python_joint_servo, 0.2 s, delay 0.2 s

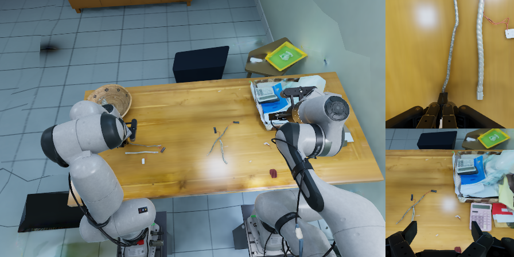R joints -2 -64 -9 -163 -5 128 -6, 351 -356 396, 48 1 -88, 1 -100 -1, 89. L joints 11 22 1 -139 -1 162 105, 474 404 16, 0 0 -100, -100 6 0, 4. Camera -130 39 1227, 48 -2 -88, -7 -100 -2
right.servo_j([-0.027, -1.113, -0.155, -2.850, -0.091, 2.235, -0.107])
right.gripper.move(0.089)
left.servo_j([0.190, 0.390, 0.016, -2.434, -0.013, 2.827, 1.835])
left.gripper.move(0.004)

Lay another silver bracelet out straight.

left.servo_j([0.190, 0.379, 0.017, -2.441, -0.011, 2.820, 1.834])
left.gripper.move(0.002)
